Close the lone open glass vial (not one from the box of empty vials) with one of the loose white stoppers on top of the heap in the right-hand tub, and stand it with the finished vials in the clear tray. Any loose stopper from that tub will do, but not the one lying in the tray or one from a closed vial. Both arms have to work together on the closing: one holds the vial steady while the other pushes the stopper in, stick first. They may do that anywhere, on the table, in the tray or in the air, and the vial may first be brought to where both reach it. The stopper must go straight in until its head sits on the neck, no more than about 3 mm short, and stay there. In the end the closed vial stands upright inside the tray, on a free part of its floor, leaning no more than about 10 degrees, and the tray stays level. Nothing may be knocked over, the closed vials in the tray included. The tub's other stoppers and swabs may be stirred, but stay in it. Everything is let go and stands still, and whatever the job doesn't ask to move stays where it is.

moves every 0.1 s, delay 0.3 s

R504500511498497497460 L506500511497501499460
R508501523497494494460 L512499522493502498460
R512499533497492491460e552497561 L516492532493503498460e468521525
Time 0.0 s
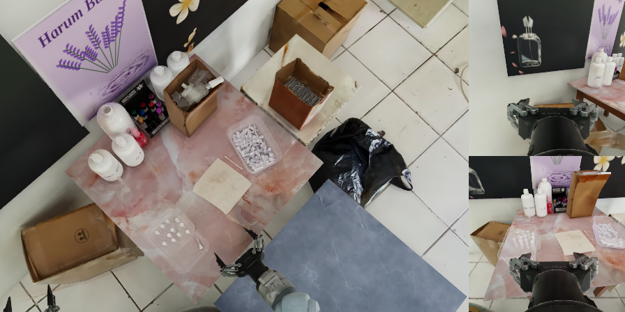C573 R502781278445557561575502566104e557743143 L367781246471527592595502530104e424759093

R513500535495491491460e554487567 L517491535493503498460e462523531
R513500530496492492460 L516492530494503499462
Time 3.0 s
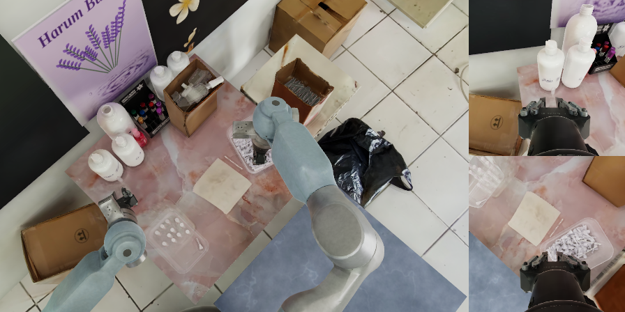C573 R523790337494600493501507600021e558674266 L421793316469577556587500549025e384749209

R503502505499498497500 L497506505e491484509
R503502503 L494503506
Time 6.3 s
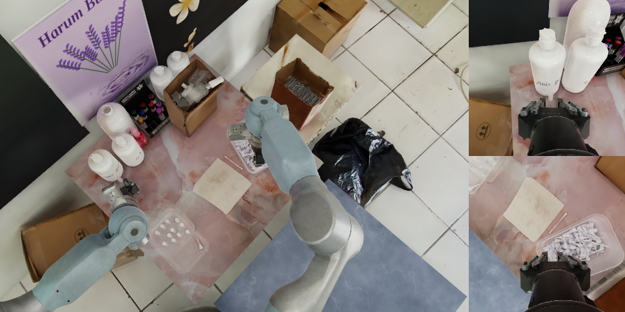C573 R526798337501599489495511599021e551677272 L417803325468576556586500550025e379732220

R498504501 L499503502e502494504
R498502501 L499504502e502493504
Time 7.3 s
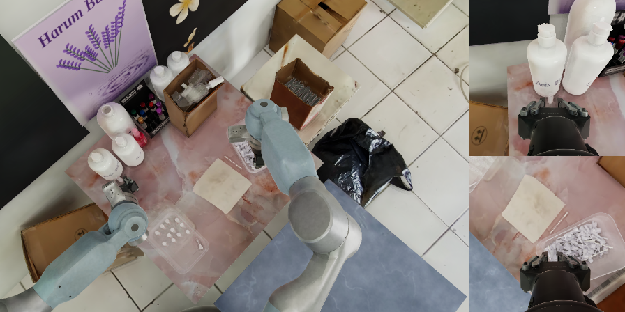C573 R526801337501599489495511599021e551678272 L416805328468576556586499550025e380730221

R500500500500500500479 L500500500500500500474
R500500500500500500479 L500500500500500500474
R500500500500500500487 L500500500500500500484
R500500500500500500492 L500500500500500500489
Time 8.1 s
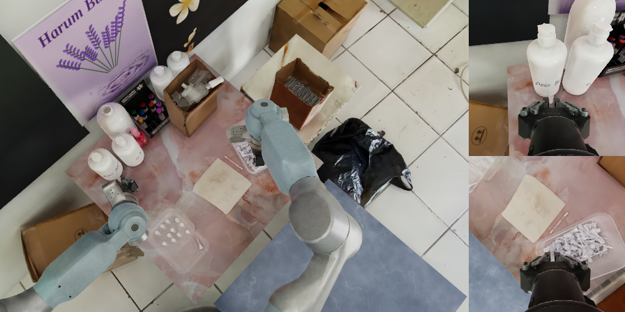C573 R526801337501599489495511599009e551678272 L416805328468576556586500550012e380730221

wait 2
R500488500 L503490495500502500490
R500476500 L506479491501503499490
R495468500500500503492 L511465486502508498490
R492468498500500506492 L515458481503513497490
R488475495500500511492 L520461482504517497490
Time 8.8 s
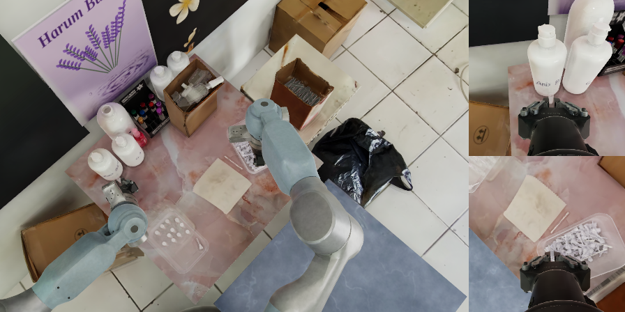C573 R526796336501599488495512599009e552676271 L417802326469576556587500549012e377729220

R483482493500500515492 L526468484505519497490
R480488491500501517492 L529478488505519497490
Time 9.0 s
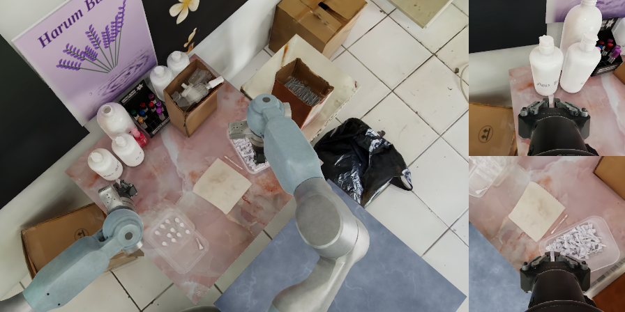C573 R525790336497599488495512599009e555674269 L419794322475576560591497542012e371726218

R479491491500500517492 L528485490504518497490
R479492492500500517492 L527492492503518497490
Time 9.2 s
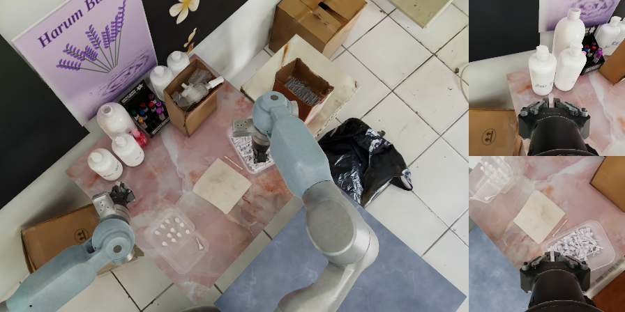C573 R522787334487598488493511599009e559674266 L424788319485574565595494529012e365724215

R480492492500500517492 L527494494504518497490
R481494492499500517492 L527497495504518497490
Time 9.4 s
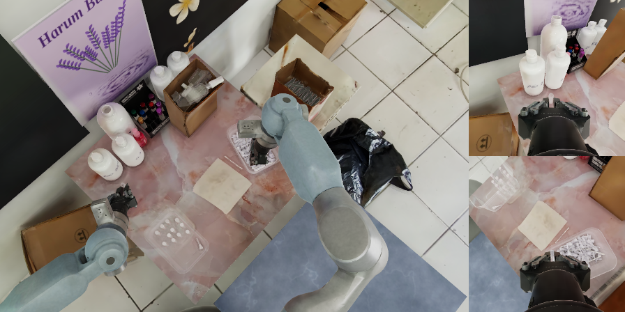C573 R518785332475596488492511599009e563676263 L429785318495573568598491516012e361723212

R481494492499500517492 L527499495503518497490
R482494492500501516492 L526499496503518498490
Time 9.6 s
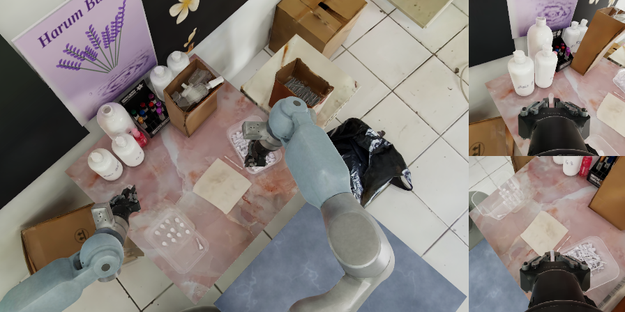C573 R513783331464592488491510599009e566678261 L435783317506571571599489503012e358722210

R483494491500501516492 L526499497504517498490e495499495
R481494490499500517492 L526499497504517497490e496499496
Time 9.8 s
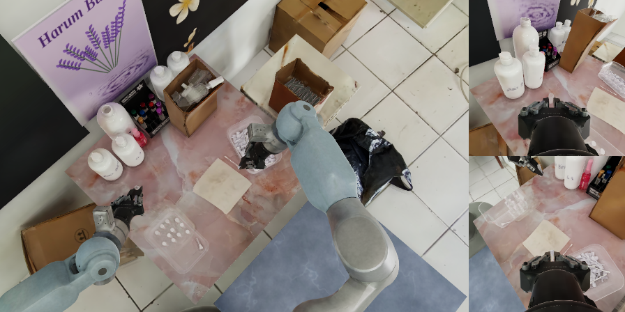C573 R509782329452587487489509599009e569680259 L441783316517569571598486489012e357721209

R481494491499500517492 L525501496503517497490
R484495492499501516492 L523502496503517498490
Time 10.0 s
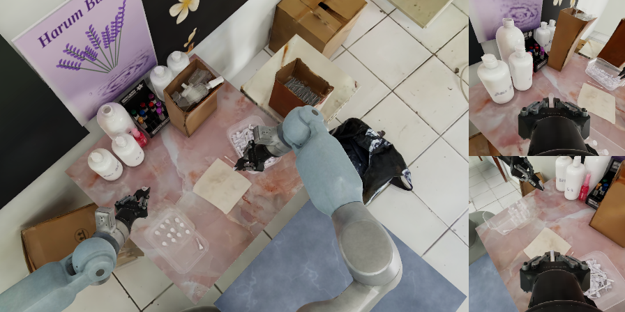C573 R506780327442581487489508599009e571682257 L448782315528566570596486476012e355720208

R484495491500501516492 L523500498503517498490
R484494491500500517492 L523501498503517497490
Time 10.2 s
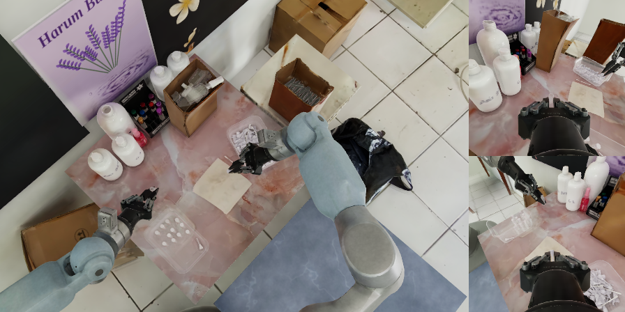C573 R501779325432572487488507599009e572684256 L454782314538563567592484463012e355720208

R483495491499500517492 L524500498504517497490
R484496491499500516492 L524500499504517498490
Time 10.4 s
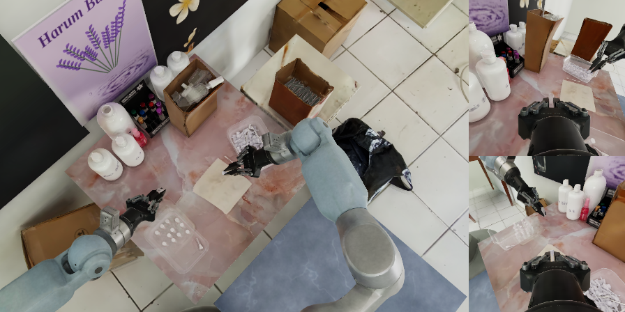C573 R498777323424564487487505599009e573686256 L459782313548561563586483451012e355719208

R485496492499500514492 L523500499503515498490
R491498495499500509492 L513500501502509499490
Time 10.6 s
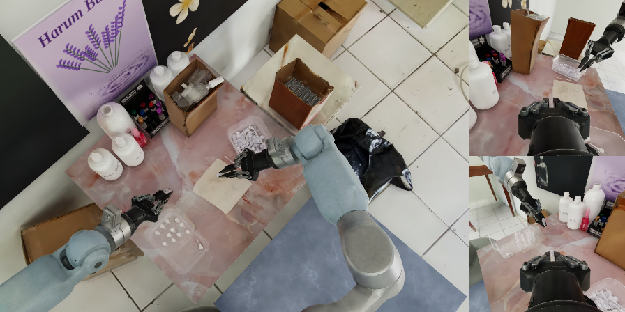C573 R494776321416553487487504599009e573688256 L465782313557558558578482440012e356717210

R492499496500500507492 L509500501502507499490
R491497497500500508492 L512499500502509498490
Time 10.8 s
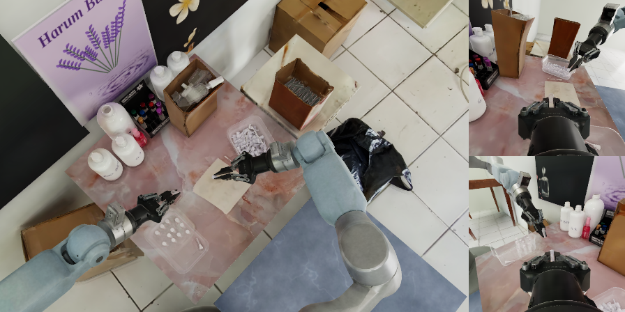C573 R491775320411544487487503599009e572690257 L470782312565555552570483431012e358717211

R491498495499500507492 L512500500502508499490
R493499497500500506492 L507500501502506500490
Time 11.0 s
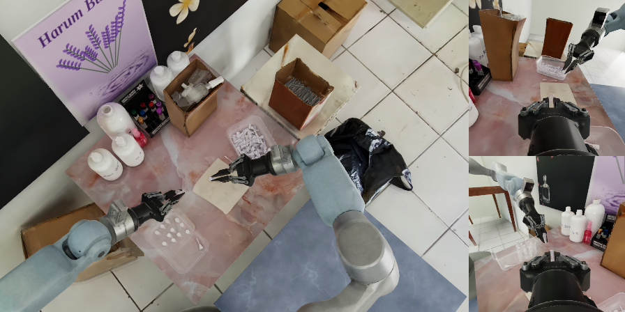C573 R489774319409539487487502599009e572691257 L472782312568554549567483427012e359716213

R495498498500500504492 L505499500501504499490
R496499498500500503492 L504499501501503499490e503505501
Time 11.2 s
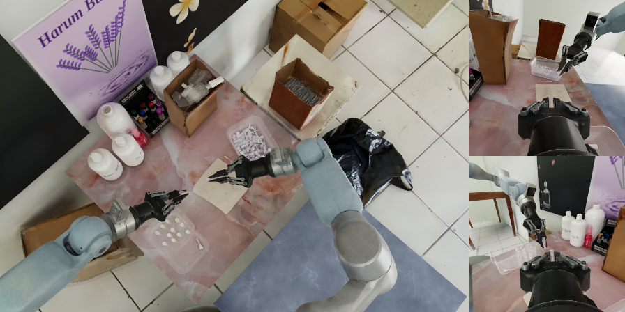C573 R487774318407534487486502599009e571693258 L475782312571553546562483423012e360716214

R496497499500500504492 L506500500501504499490e504505501
R495498498500499504492 L508500499500504499490
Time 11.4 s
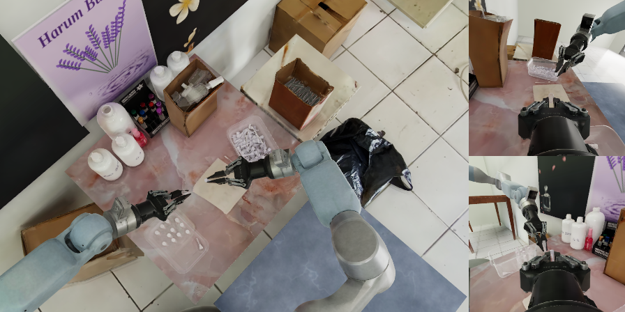C573 R486774317406531487486501599009e571693258 L476782312573552544559483421012e361716215

R495498499500500504492 L506500499501504499490
R496498499500500503492 L505499499501504499490
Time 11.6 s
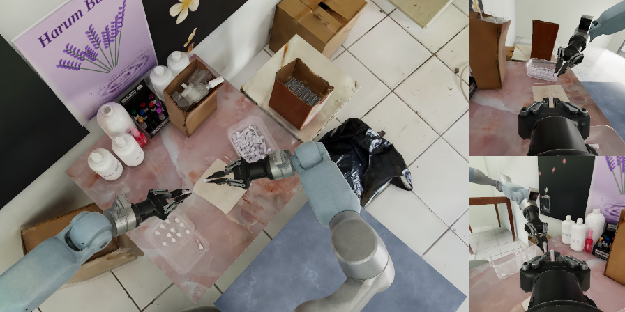C573 R486773317405529487486501599009e570694259 L477782311575552542557484419012e362716216

R498500499 L502501500
hold
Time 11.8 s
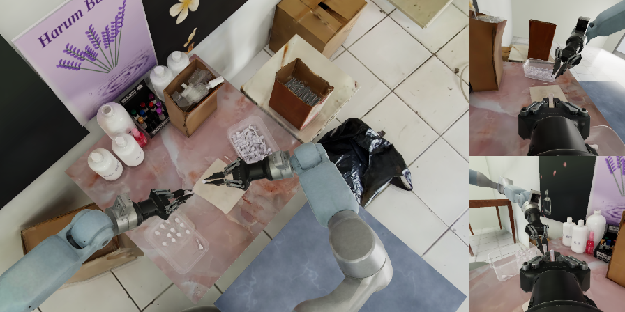C573 R485772317404526487486500599009e570695259 L479781311576551540554484417012e363717216

hold
hold
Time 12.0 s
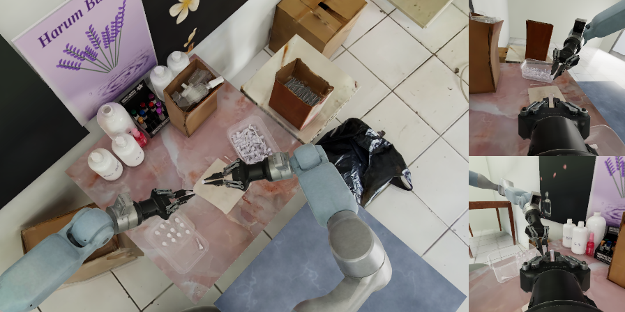C573 R484773316404525486486500599009e570695259 L479782311577551539553484417012e364717217

hold
hold
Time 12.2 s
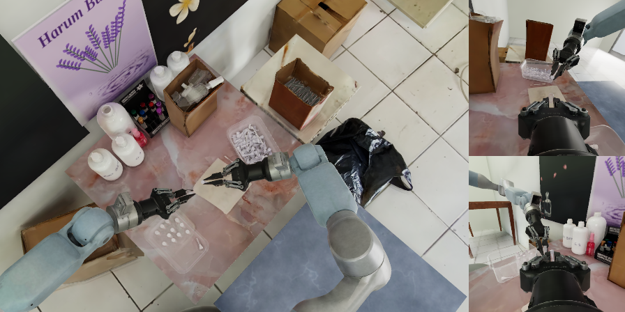C573 R484773316404525486486500599009e570695259 L479782311577550539553484417012e364717217

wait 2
R492493496497501502492
R483485493495502503492
R477480490494502504492
R476479488495501504492
R481487489496501503492
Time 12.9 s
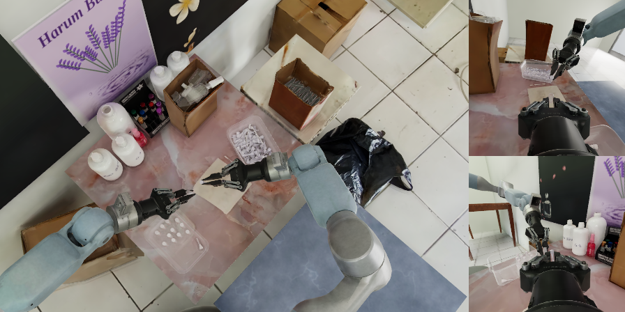C573 R481770315403523487488504599009e571695259 L479782311577550539553484416012e364717217

R486494492
R490498493498500501492
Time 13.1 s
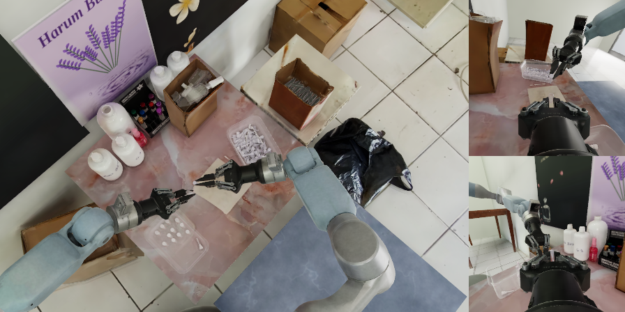C573 R477766313403520487489507599009e572694257 L479782311577550539553484416012e364717217

R494499496
R496501497
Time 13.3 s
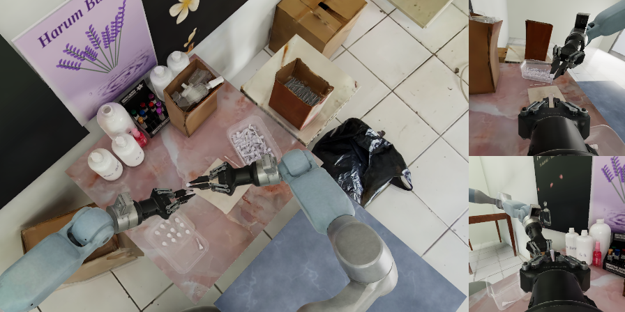C573 R473765312402518488489508599009e572693257 L479782311577550539553484416012e364717217

R496503497
R495504496
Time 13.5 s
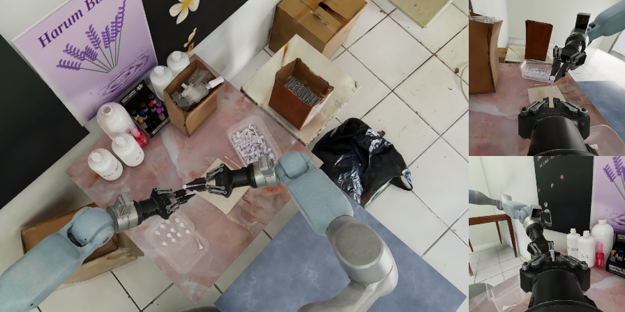C573 R472764311402517487488509599009e572693257 L479782311577550539553484416012e364717217

R495505496
R495505495
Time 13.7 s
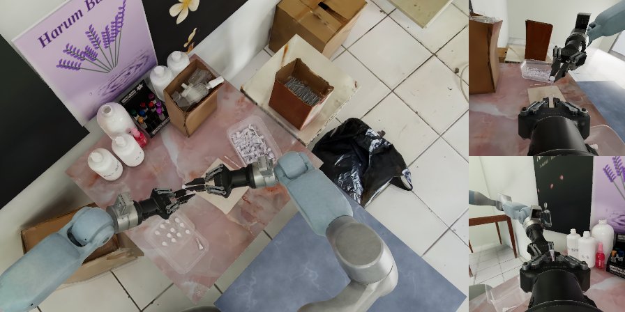C573 R471764311402517487489509599009e572693257 L479782311577550539553484416012e364717217

R497505496
R499503497
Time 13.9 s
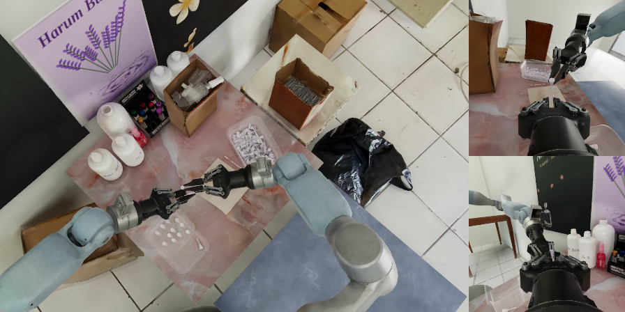C573 R470765310402517487489509599009e572693257 L479782311577550539553484416012e364717217

R500502499
R500502499
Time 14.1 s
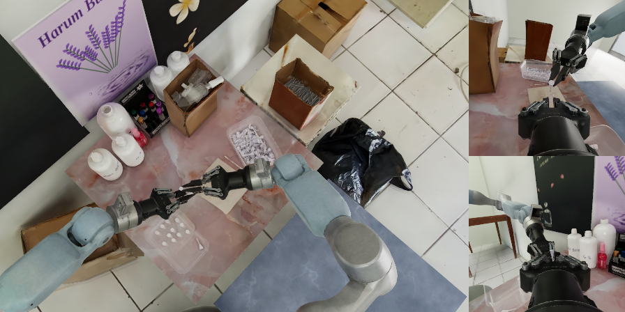C573 R470765309402517487489509599009e572693257 L479782311577550539553484416012e364717217

R500502499
R501502499
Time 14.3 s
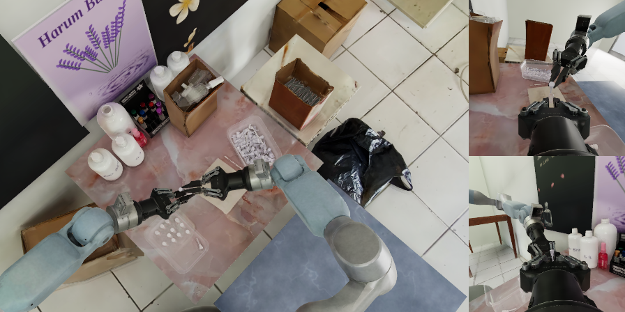C573 R469766309402517487489509599009e572693257 L479782311577550539553484416012e364717217

hold
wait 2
R501502500500501499492
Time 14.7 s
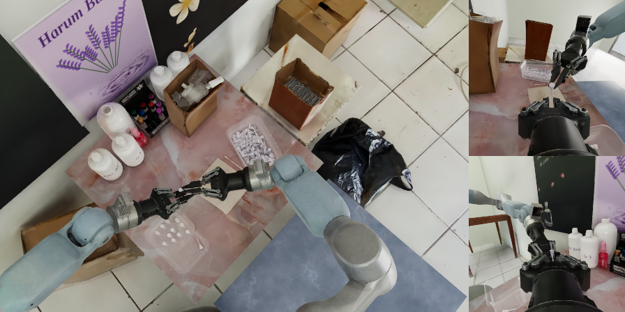C573 R469766309402517487489510599009e572693257 L479782311577550539553484416012e364717217

R502505500500501498492
R502504500
R501504501
R502505501
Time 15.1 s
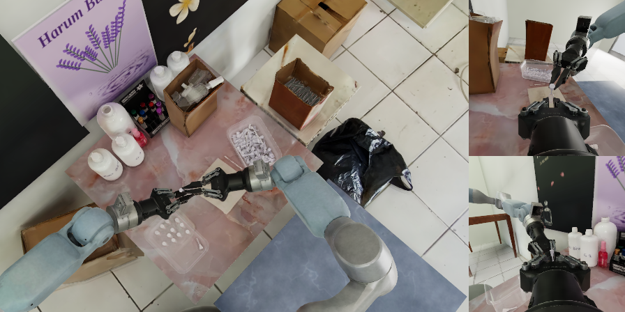C573 R470767309402519488490510599009e572693257 L479782311577550539553484416012e364717217

R502505500
R502505500
